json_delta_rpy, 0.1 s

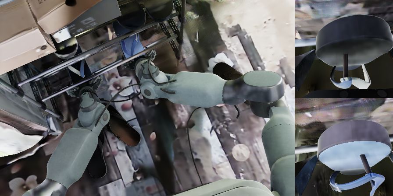R 634 -42 138, 73 5 -69, -7 100 0, 101. L 596 194 130, 73 9 -68, -11 99 1, 101. Camera 159 53 1339, 22 -7 -97, -31 -95 0

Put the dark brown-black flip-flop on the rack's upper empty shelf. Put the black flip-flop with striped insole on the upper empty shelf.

{"right": {"position": {"x": -1.2, "y": 0.4, "z": 1.3}, "grip": 1.00}, "left": {"position": {"x": -1.8, "y": -0.3, "z": 0.2}, "grip": 1.00}}
